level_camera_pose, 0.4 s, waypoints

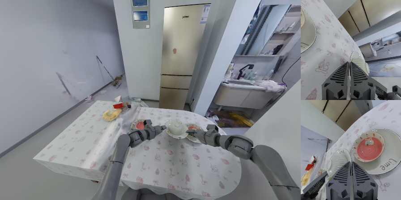R 309 611 444, -31 65 69, 68 66 -31, 6. L 127 607 486, 66 47 59, 59 -81 -1, 6. Base. Camera 696, 0 55 84, 100 0 0
R577653361469565569568566469006 L532652372566547559559419499006 B500500500

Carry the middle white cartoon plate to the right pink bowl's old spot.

R588657399460566564572566477000 L541656403557548567559419507000
